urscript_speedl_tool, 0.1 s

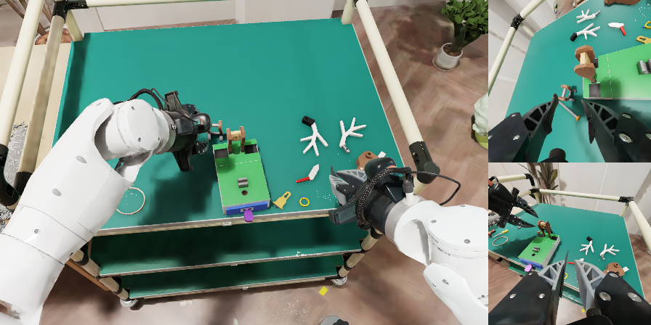R 164 585 324, -38 58 73, 89 1 46, 19. L -85 648 460, 38 76 53, 20 49 -85, 41. Camera 746, 1 86 51, 100 -1 0

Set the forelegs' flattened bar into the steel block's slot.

speedl(in_tool([0.000, 0.000, 0.000, 0.00, 0.00, 0.00]), a=5) # right
rq_move(199) # right
speedl(in_tool([0.002, -0.028, 0.005, 0.01, -0.21, 0.37]), a=5) # left
rq_move(130) # left
